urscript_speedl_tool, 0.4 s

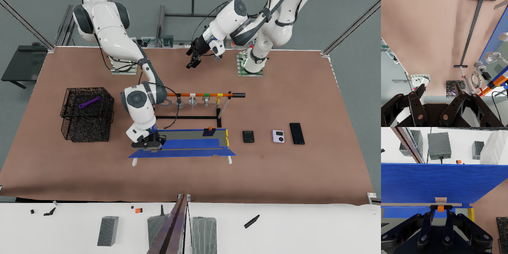R -184 809 157, 0 95 -30, -100 0 -2, 36. L -14 692 611, -58 81 1, -1 0 -100, 84. Camera 1050, 0 95 31, 100 0 0

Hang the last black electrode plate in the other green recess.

speedl(in_tool([0.001, 0.000, 0.000, 0.01, 0.01, 0.01]), a=5) # right
rq_move(150) # right
speedl(in_tool([0.000, 0.000, 0.000, 0.00, 0.00, 0.00]), a=5) # left
rq_move(10) # left
